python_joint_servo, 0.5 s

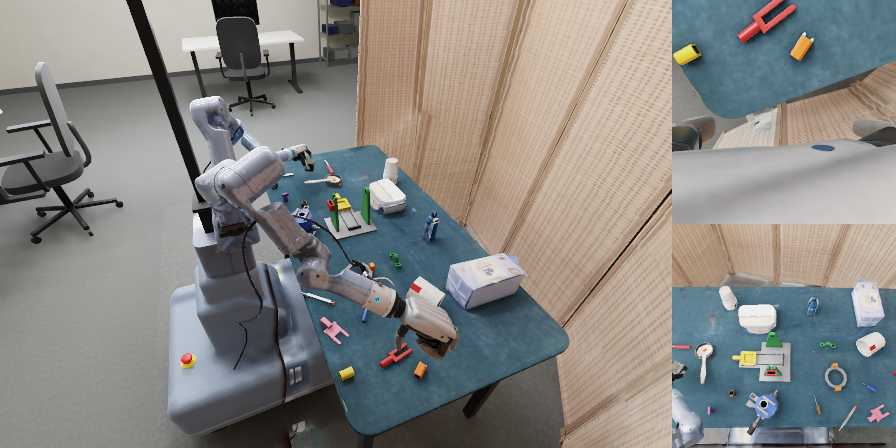R joints 25 -31 3 -91 -40 34 -19, 359 -647 216, 0 0 -100, 94 -33 0, 103, tips -14 79 134, -22 169 132, -28 82 82, -48 88 81, -64 89 70. L joints -15 -99 -37 -103 27 101 45, 373 425 88, 47 -19 -86, 53 84 10, 46, tips -16 101 114, -2 140 136, 8 89 66, 27 85 67, 45 85 61. Camera 66 -923 873, 24 73 -65, 95 -32 -1
right.servo_j([0.444, -0.547, 0.053, -1.595, -0.706, 0.590, -0.338])
right.gripper.move(0.103)
right.move_thumb(-0.014, 0.079, 0.134)
right.move_index(-0.022, 0.169, 0.132)
right.move_middle(-0.028, 0.082, 0.082)
right.move_ring(-0.048, 0.088, 0.081)
right.move_little(-0.064, 0.089, 0.070)
left.servo_j([-0.266, -1.734, -0.652, -1.796, 0.479, 1.769, 0.793])
left.gripper.move(0.046)
left.move_thumb(-0.016, 0.101, 0.114)
left.move_index(-0.002, 0.140, 0.136)
left.move_middle(0.008, 0.089, 0.066)
left.move_ring(0.027, 0.085, 0.067)
left.move_little(0.045, 0.085, 0.061)

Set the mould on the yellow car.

left.servo_j([-0.289, -1.633, -0.554, -1.933, 0.548, 1.657, 0.823])
left.gripper.move(0.000)
left.move_index(-0.002, 0.141, 0.136)
